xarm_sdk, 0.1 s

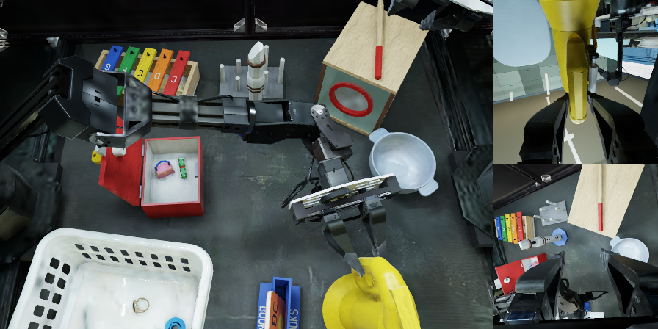R 148 -211 332, 43 24 -87, -19 -92 -35, 45. L -163 -138 210, -96 -26 -11, 26 -96 3, 21. Camera -296 21 770, 45 -1 -89, -2 -100 -1
right.set_servo_cartesian([147.8, -211.1, 331.5, -158.1, -20.4, -19.5])
right.set_gripper_position(637)
left.set_servo_cartesian([-162.8, -137.9, 210.5, 165.8, 83.6, 1.1])
left.set_gripper_position(298)

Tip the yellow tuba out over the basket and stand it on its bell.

right.set_servo_cartesian([147.7, -211.2, 331.4, -158.0, -20.4, -19.5])
right.set_gripper_position(640)
left.set_servo_cartesian([-161.8, -155.0, 196.7, 177.5, 83.8, 16.1])
left.set_gripper_position(0)
